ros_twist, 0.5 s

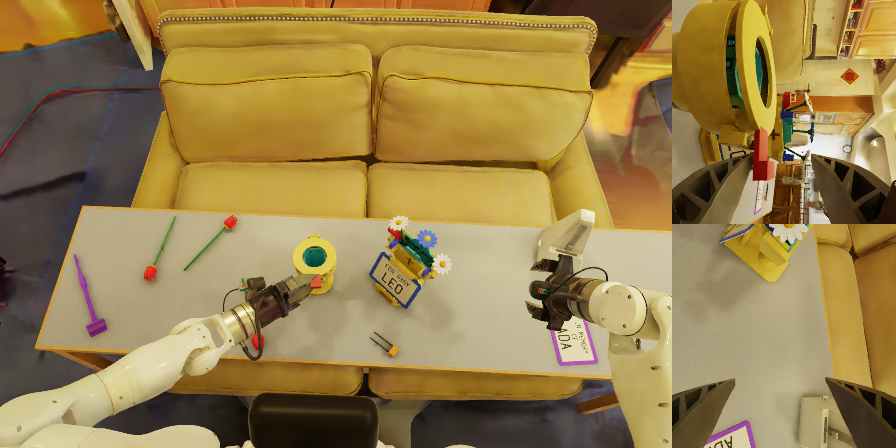R 386 -435 468, 46 21 -87, 89 -15 43, 65. L 410 42 391, 58 -80 -14, 9 -11 99, 43. Camera 12 -34 1450, 46 2 -89, 4 -100 -1

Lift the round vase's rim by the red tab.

right_twist: {linear: {x: 0.000, y: 0.000, z: 0.000}, angular: {x: 0.00, y: 0.00, z: 0.00}}
right_gripper: {position: 0.066}
left_twist: {linear: {x: 0.064, y: 0.007, z: 0.141}, angular: {x: 0.00, y: 0.00, z: 0.00}}
left_gripper: {position: 0.044}
